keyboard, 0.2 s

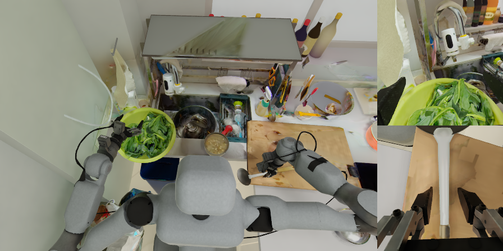R 397 1173 382, -6 100 -1, -20 0 98, 39. L -275 902 574, 29 28 92, 95 1 -31, 100. Camera 1216, -1 86 50, 100 1 0

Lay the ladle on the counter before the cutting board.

R> f3 x39
